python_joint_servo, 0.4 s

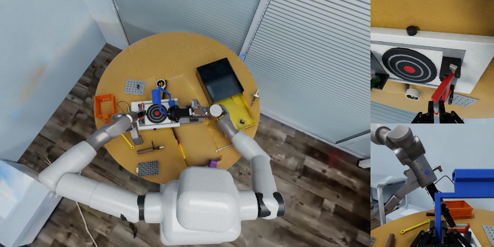R joints 42 15 -56 -61 45 -15 57, 436 145 177, -6 99 10, 100 6 2, 10. L joints -104 69 123 -107 48 -23 -33, 482 280 97, 51 -15 -84, -6 97 -21, 8. Camera 38 52 1227, 31 -1 -95, -2 -100 0
right.servo_j([0.725, 0.261, -0.979, -1.072, 0.779, -0.267, 0.992])
right.gripper.move(0.010)
left.servo_j([-1.815, 1.205, 2.147, -1.873, 0.844, -0.393, -0.578])
left.gripper.move(0.008)

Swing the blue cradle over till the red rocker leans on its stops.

right.gripper.move(0.000)
left.servo_j([-1.812, 1.205, 2.147, -1.873, 0.845, -0.392, -0.577])
left.gripper.move(0.022)
